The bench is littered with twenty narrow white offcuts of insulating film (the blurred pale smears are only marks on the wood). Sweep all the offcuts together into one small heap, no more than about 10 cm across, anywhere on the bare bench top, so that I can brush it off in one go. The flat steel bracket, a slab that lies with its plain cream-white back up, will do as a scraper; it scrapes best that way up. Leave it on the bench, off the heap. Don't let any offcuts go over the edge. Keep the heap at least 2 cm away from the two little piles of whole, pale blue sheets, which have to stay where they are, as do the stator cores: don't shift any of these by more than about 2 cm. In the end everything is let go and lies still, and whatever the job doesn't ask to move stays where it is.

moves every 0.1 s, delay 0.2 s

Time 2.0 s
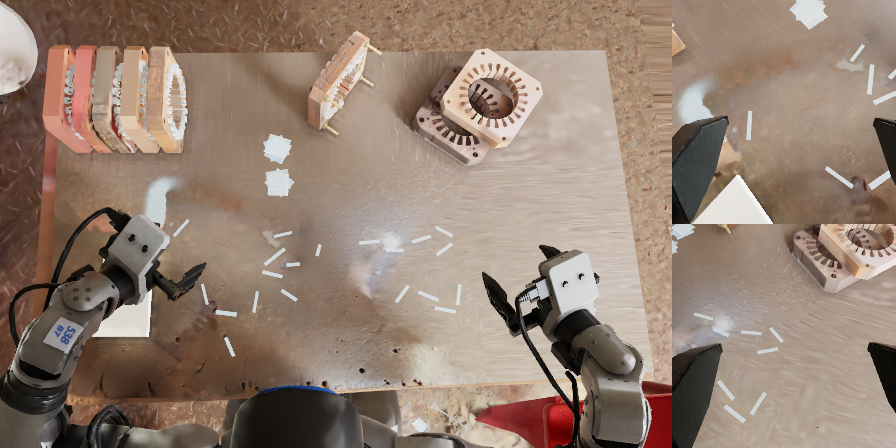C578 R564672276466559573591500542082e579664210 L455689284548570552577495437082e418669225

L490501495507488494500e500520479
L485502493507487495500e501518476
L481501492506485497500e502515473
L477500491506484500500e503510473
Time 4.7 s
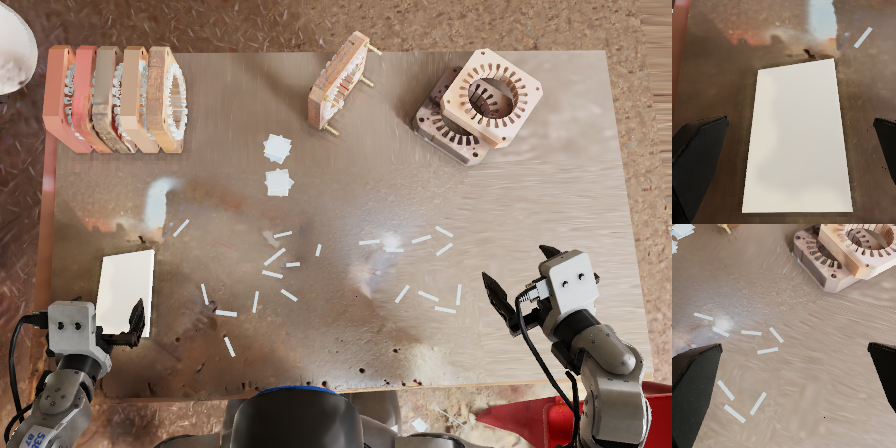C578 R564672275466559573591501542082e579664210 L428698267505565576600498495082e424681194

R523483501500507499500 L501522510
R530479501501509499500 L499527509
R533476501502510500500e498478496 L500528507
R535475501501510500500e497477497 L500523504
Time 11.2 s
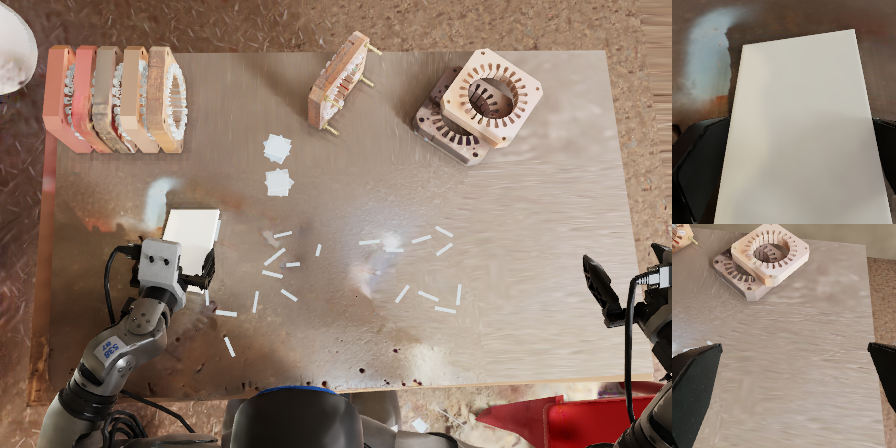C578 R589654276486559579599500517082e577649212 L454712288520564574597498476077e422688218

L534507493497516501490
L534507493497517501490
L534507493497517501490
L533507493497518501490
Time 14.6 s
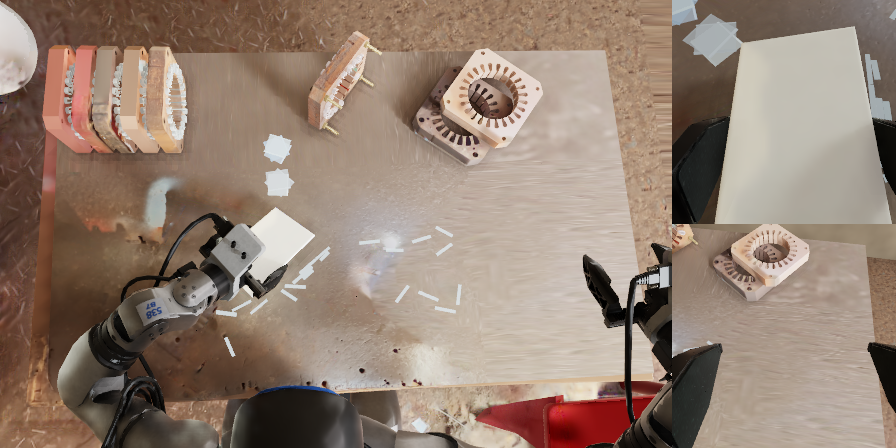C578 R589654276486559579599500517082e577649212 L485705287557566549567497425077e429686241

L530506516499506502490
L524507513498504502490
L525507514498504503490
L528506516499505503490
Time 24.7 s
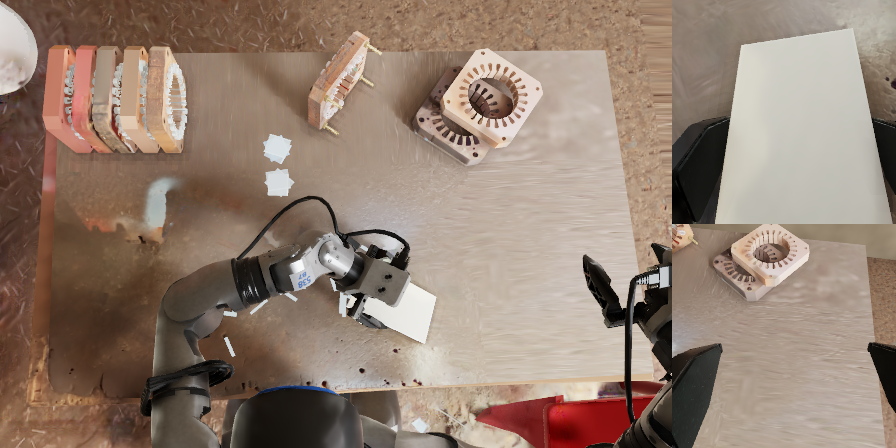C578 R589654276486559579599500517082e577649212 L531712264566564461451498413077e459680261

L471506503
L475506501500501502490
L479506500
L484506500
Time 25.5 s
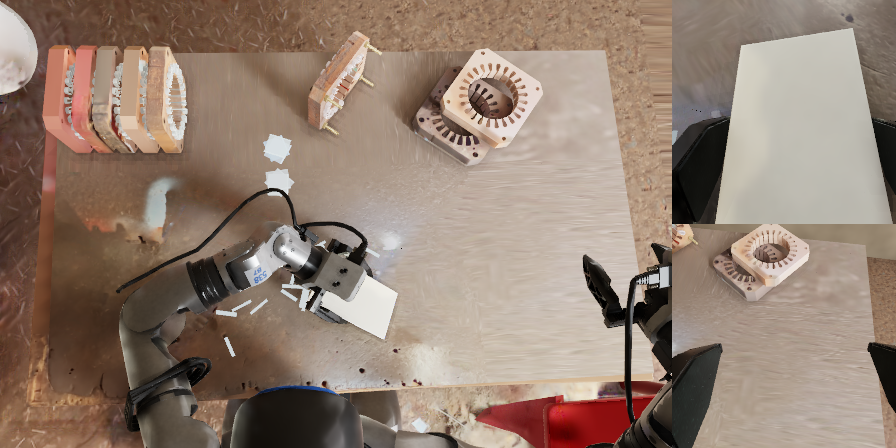C578 R589654276486559579599500517082e577649212 L518712265565564460449499414077e448680259

L504492498499500501490
L514483497
L521477496
L527484507498491500490
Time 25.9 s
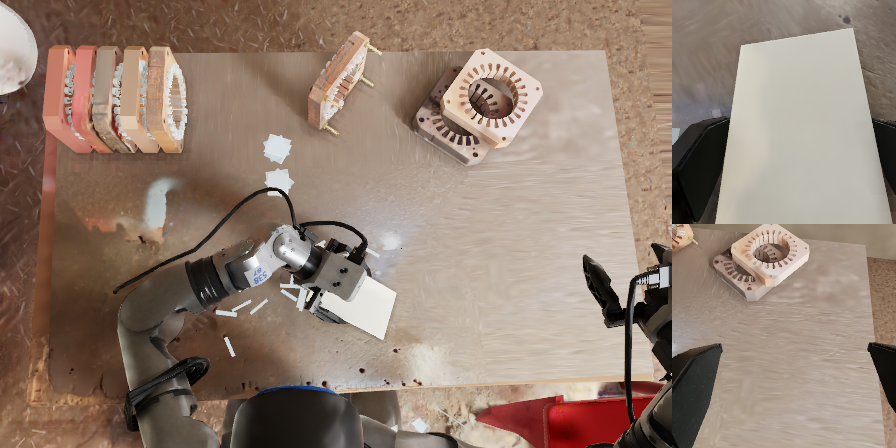C578 R589654276486559579599500517082e577649212 L519709265564565460449498414077e450678260

L530494519498482500490
L519501518498484501490
L517501519499484501490
L518500519499485500490
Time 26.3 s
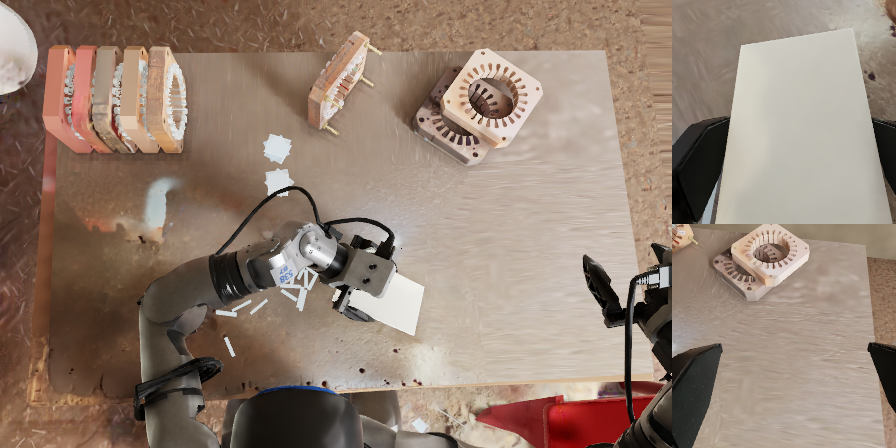C578 R589654276486559579599500517082e577649212 L530705268569565469461497408077e457677262

L520500519499484500490
L511500514500489500490
L508501512500491500490
L509500510500492500490
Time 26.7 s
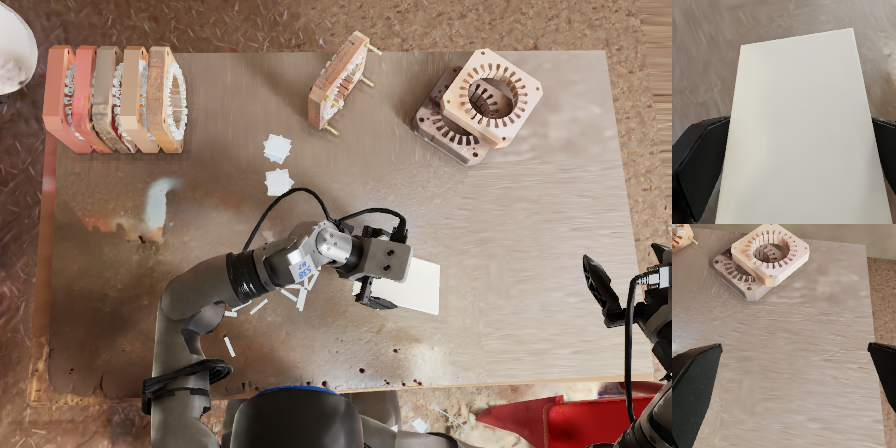C578 R589654276486559579599500517082e577649212 L536705273573565478474497403077e462678263

L510500510500492500490
L508500509500493500490
L507500508500494500490
L506500508500494500490
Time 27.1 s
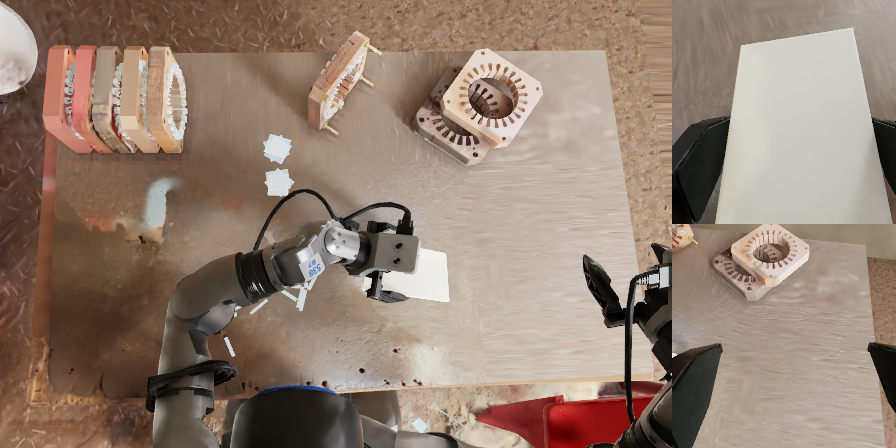C578 R589654276486559579599500517082e577649212 L539705276575565484482497402077e464678263

L506500507500495500490
L507499506500495500490
L505500505500496500490
L502500503
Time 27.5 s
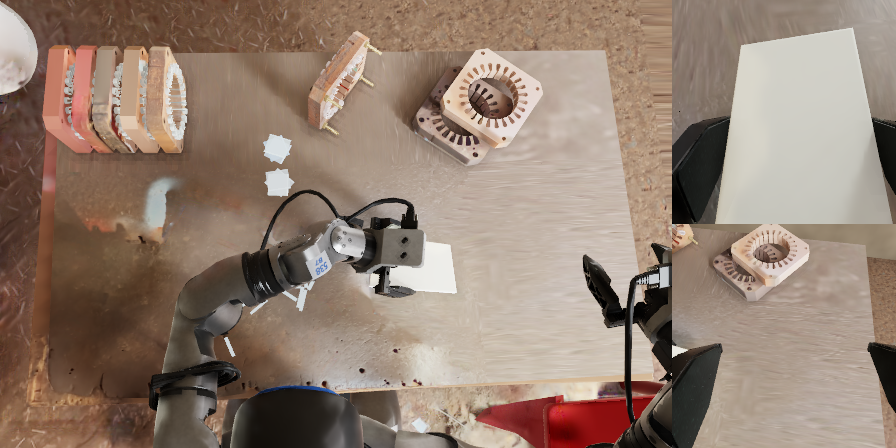C578 R589654276486559579599500517082e577649212 L541705278575565489488497401077e466678263

hold
hold
hold
L509503502500497500490
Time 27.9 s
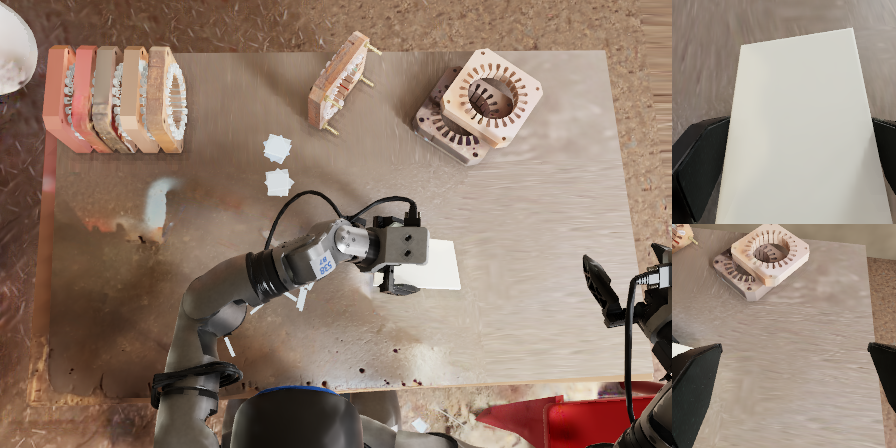C578 R589654276486559579599500517082e577649212 L542705279576565490490497401077e469678262

L517506504500494500490
L518511506500493500490
L514513508501494500490
L508515507501495500490
L505516505501496501490
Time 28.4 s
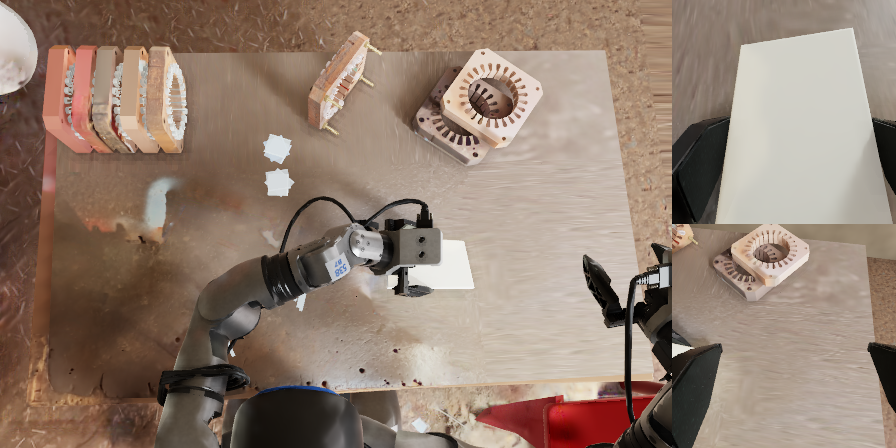C578 R589654276486559579599500517082e577649212 L548707280577564494496496400077e473679261

L502517502
L501517501
L498512503501499501490
L496507505501498501490
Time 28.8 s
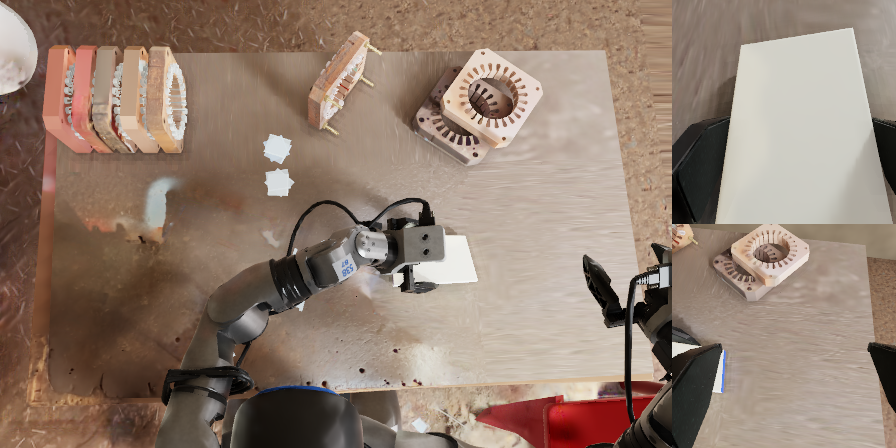C578 R589654276486559579599500517082e577649212 L549712281577564497500496400077e474681260

L491507508500496501490
L487507513500494501490
L481506517500490502490
L477506518500488502490
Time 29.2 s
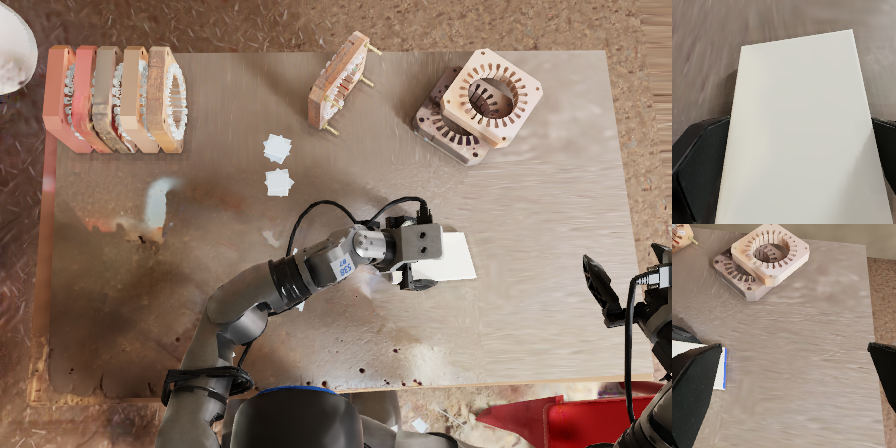C578 R589654276486559579599500517082e577649212 L548712284578563500503497400077e473682260

L473506516499488502490
L472506514499488502490
L471506512499488502490
L471506509499488502490
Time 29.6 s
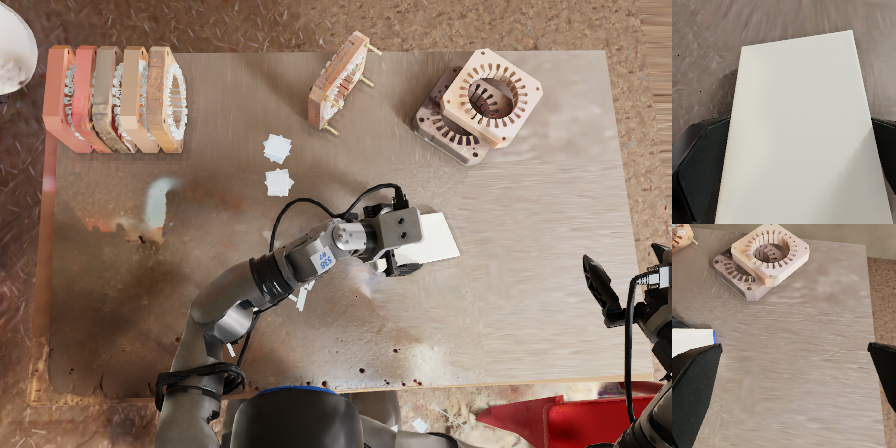C578 R589654276486559579599500517082e577649212 L539712291577563512517498402077e467684260

L469506507499488502490
L468506505499488502490
L468506503498488502490
L468506501498488503490
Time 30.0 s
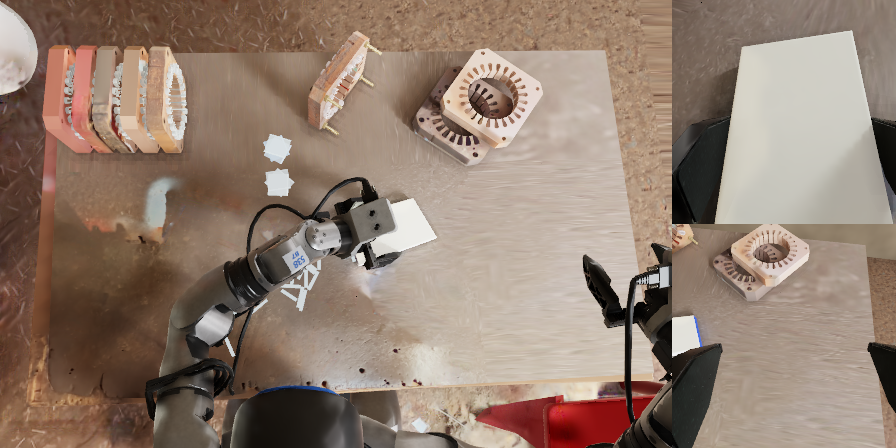C578 R589654276486559579599500517082e577649212 L529712295575562523532497405077e460687258

L468506499498489503490
L468507497499489502490
L469507494499490502490
L469506493499490502490
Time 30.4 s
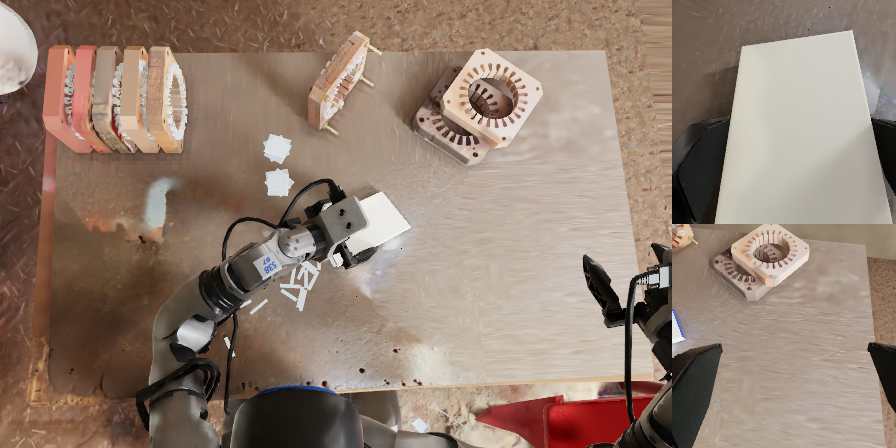C578 R589654276486559579599500517082e577649212 L518712296570562535547497412076e453691255

L473507492498492503490
L477507492498494503490
L483507493498496503490
L487507494499497502490
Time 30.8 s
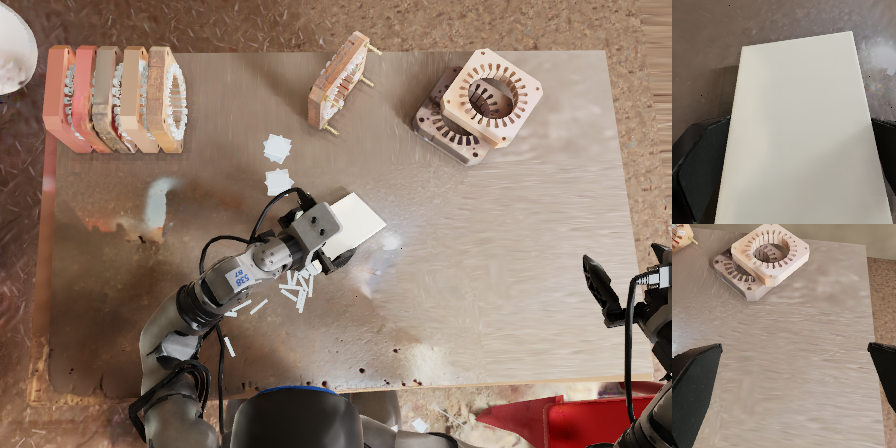C578 R589654276486559579599500517082e577649212 L510712294566563541554497416076e449694251

L492503495
L495500495
L501496497498502502490
L507492498499505502490
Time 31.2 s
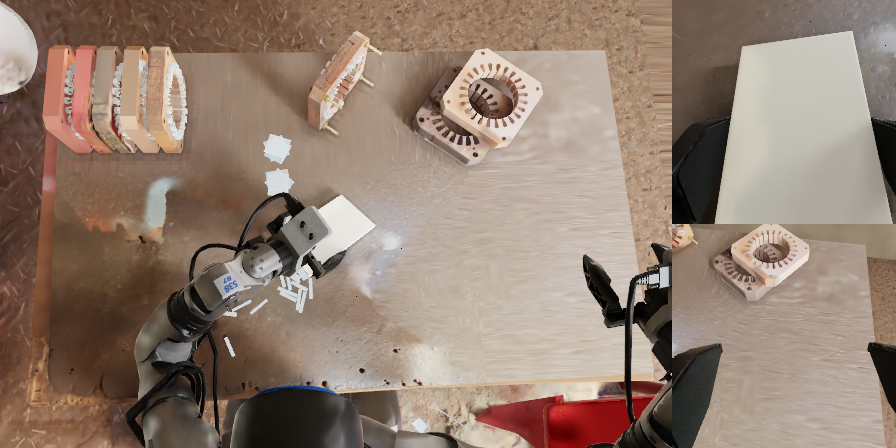C578 R589654276486559579599500517082e577649212 L507711293564564542557497418076e448694251

L512490505500506501490
L514493508499506501490e503482514
L513498509499506501490e503483513
L511499508499505500490
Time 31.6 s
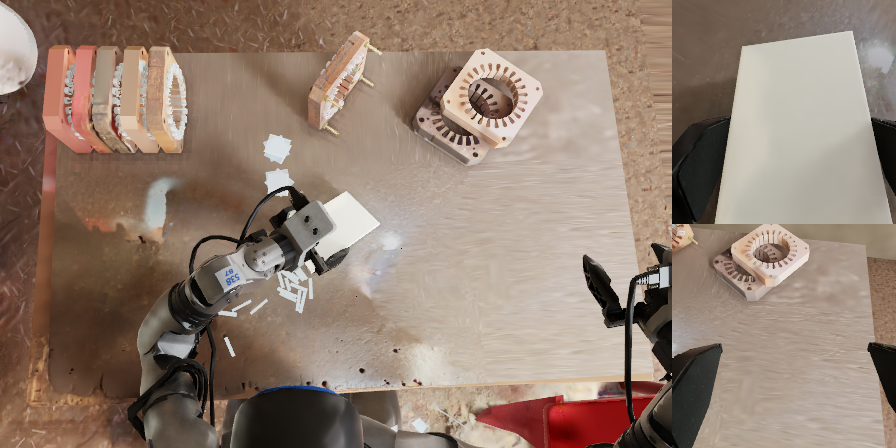C578 R589654276486559579599500517082e577649212 L510707295566564539552497415076e449691253

L509500506499504500490
L506499508500502501490
L506499506501502501490
L506500505501503501490
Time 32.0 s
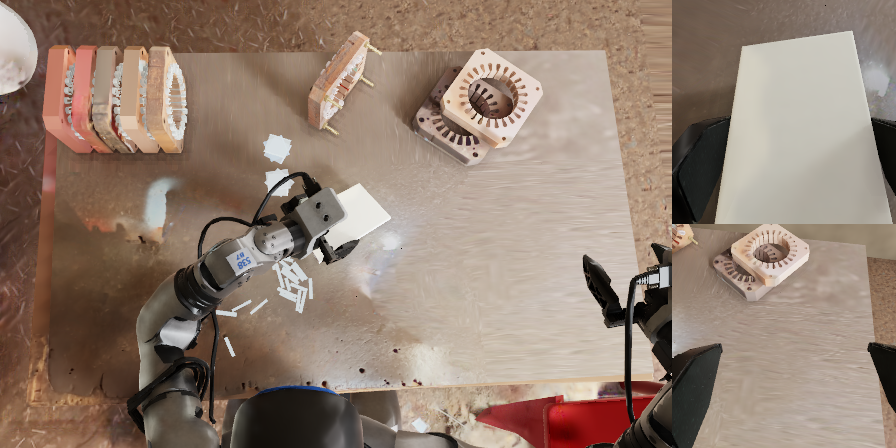C578 R589654276486559579599500517082e577649212 L513706298569564534548495413076e450687257

L505499506
L505498506501502501490
L504499504
L502501502
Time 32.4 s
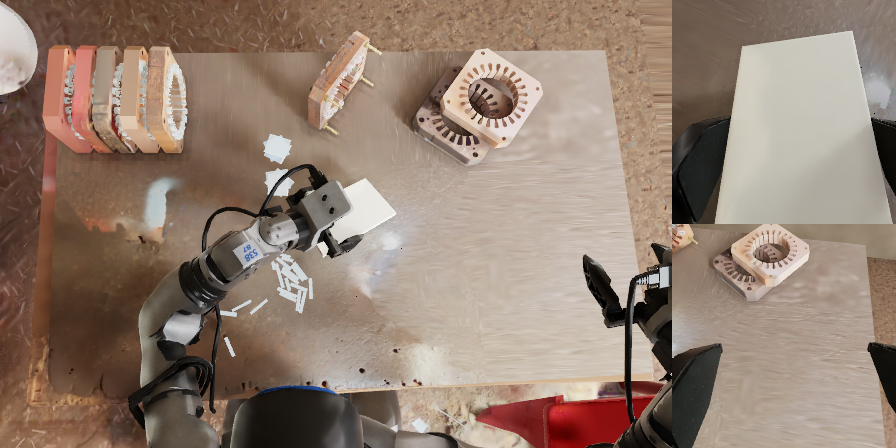C578 R589654276486559579599500517082e577649212 L515704300569564533546495411076e452685258

hold
hold
hold
hold
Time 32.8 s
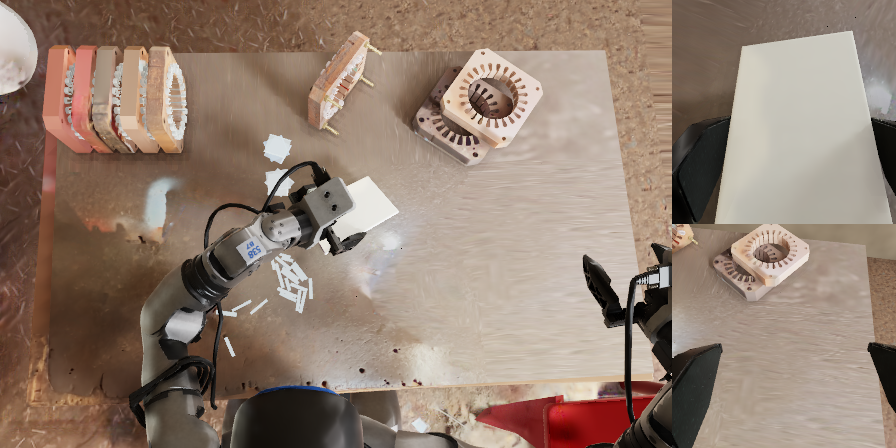C578 R589654276486559579599500517082e577649212 L516705300569565532546495411076e452684259

hold
hold
L488494500500499500490
L477489499500497499490
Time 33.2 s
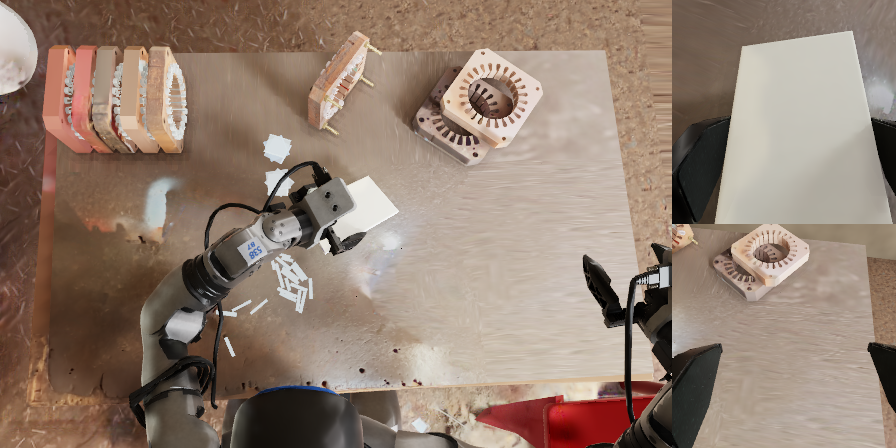C578 R589654276486559579599500517082e577649212 L516705300569565533546496411076e451684259

L465490496500495499490
L462496493499494498490
L467500493499495499490
L468498493500495499490
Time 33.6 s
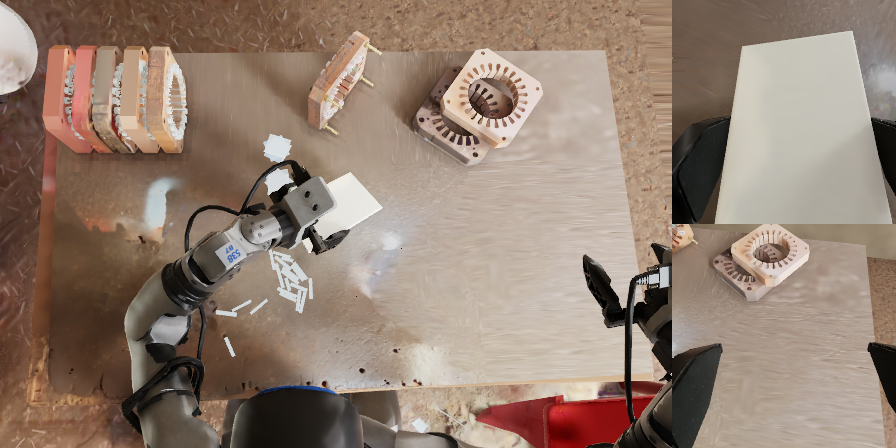C578 R589654276486559579599500517082e577649212 L503703300566564538551497414076e444684255

L465498492500495499490
L462500492499494499490
L462499492499494499490
L463498492500494499490
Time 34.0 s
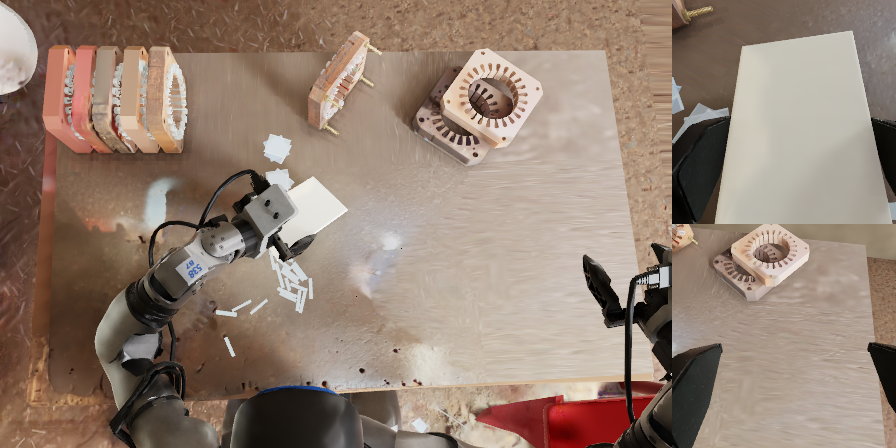C578 R589654276486559579599500517082e577649212 L492703298564565542557498418076e436684249

L463497494500493499490
L465505495500494498490
L465512497500494498490
L475511499501495499490
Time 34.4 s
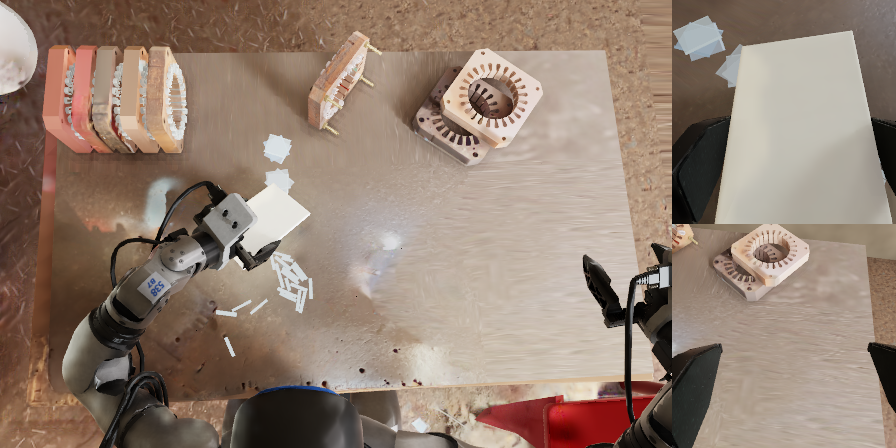C578 R589654276486559579599500517082e577649212 L479703295561565546562496422076e428684241

L481507502502496500490
L483507502502496500490
L485513501500495501490
L492513502500496500490
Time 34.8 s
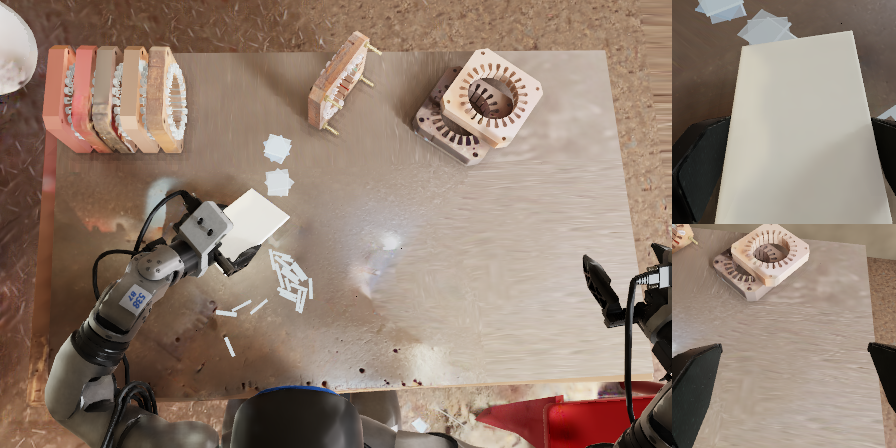C578 R589654276486559579599500517082e577649212 L472708294560564549566496425076e425684234

L497513502
L496516501
L496514498498500501490
L498508496499501501490
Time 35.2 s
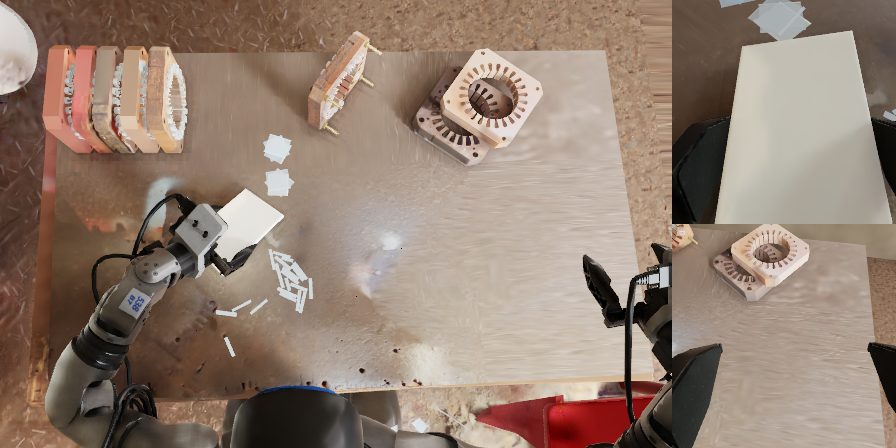C578 R589654276486559579599500517082e577649212 L471711295559563551567496426076e424685233

L501507492498504502490
L503507489498507502490
L507507483497511502490
L509507478497512502490
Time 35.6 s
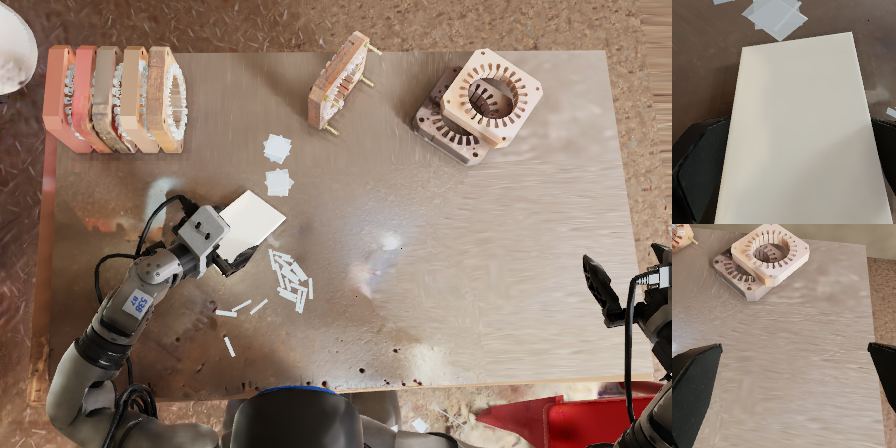C578 R589654276486559579599500517082e577649212 L473712294562562549563497423076e424686232

L509507473497510502490
L507507471497506501490
L504507471497500501490
L502507471496496501490
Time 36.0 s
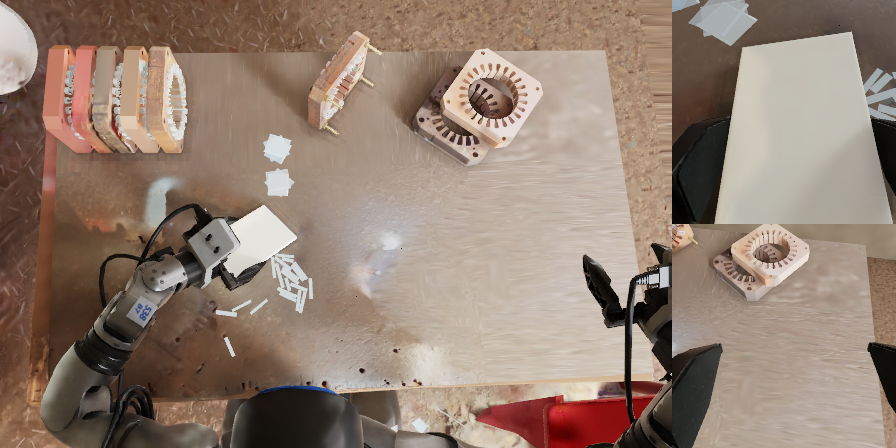C578 R589654276486559579599500517082e577649212 L477711287567562541553499415076e423685230

L499507473496494502490
L496508476495493502490
L495508482496493502490
L495508486496494502490
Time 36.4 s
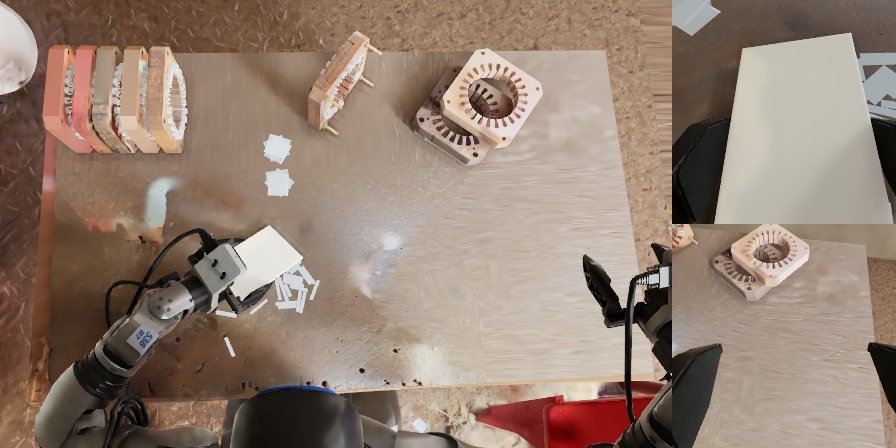C578 R589654276486559579599500517082e577649212 L479711280566561544557498418076e422685225

L495505490496496502490
L495502493496498502490
L494497498496501501490
L492493503497504501490
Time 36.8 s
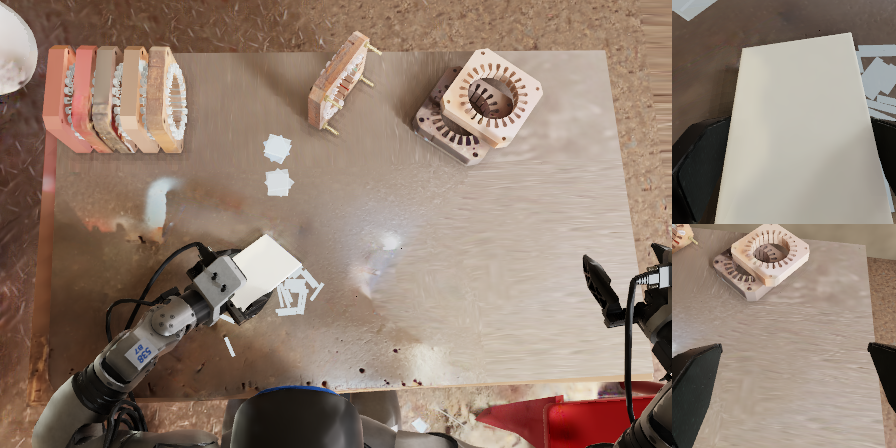C578 R589654276486559579599500517082e577649212 L478711277563562546560498420076e421685223

L491486513497507501490
L491482519497508501490
L493491513496504501490
L492505502494500502490
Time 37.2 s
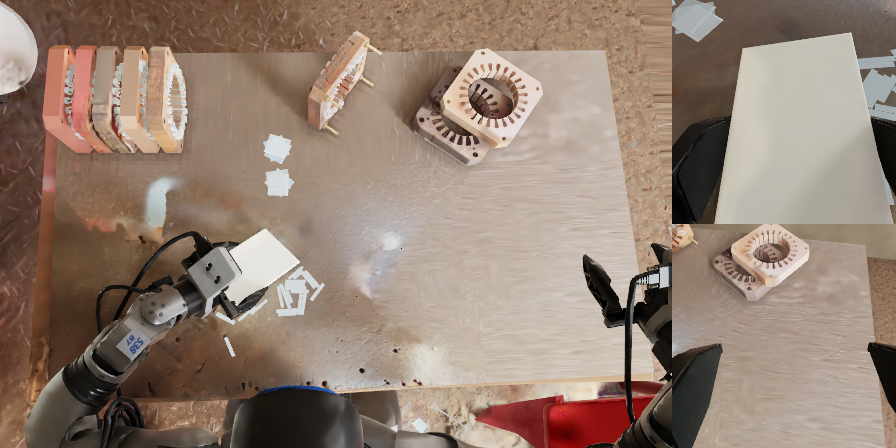C578 R589654276486559579599500517082e577649212 L478703282568561541553500415076e421682226

L494510497495499502490
L495506499497499501490
L495506499
L495504500
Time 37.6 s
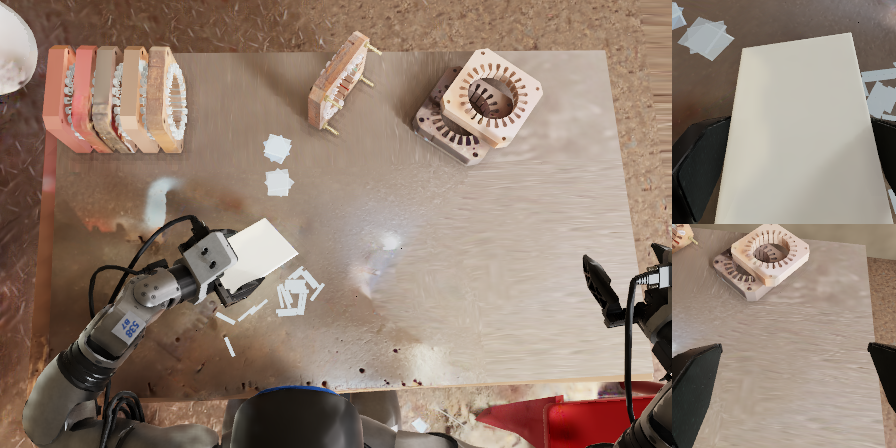C578 R589654276486559579599500517082e577649212 L477704283568563538551497414076e421680229

L496504499
L497502500
hold
hold
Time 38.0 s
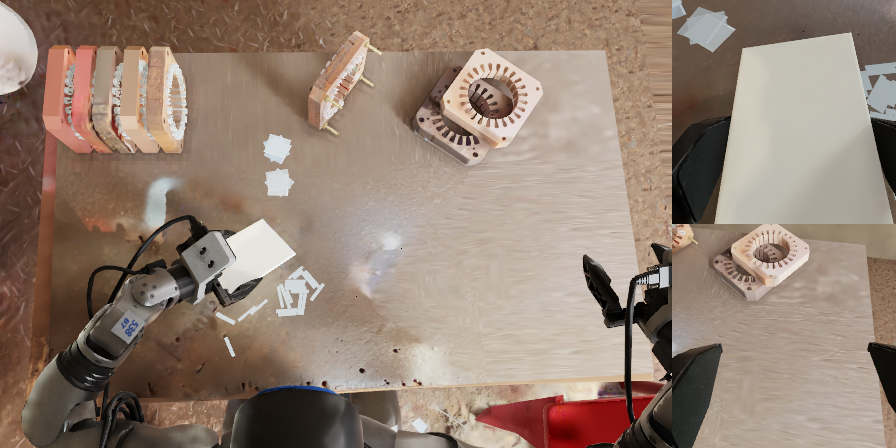C578 R589654276486559579599500517082e577649212 L476705282567564537552496415076e421679229

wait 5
L493499492501502500490
L486498485501504499490
L480496477502509499490
L479491475504513498490
